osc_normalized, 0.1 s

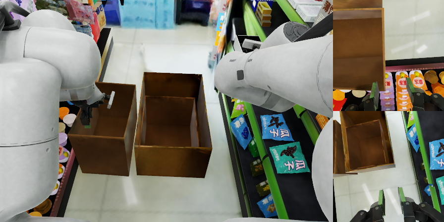R 487 -246 738, 45 6 -89, -5 -99 -9, 29. L 608 311 464, -1 5 -100, -100 -7 0, 53. Camera -127 3 1286, 70 -2 -71, 0 -100 3

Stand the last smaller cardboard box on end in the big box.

[-0.055, -0.026, 0.071, -0.011, 0.002, -0.010, 0.34, 0.025, 0.020, -0.087, 0.006, 0.000, -0.039, -0.23]
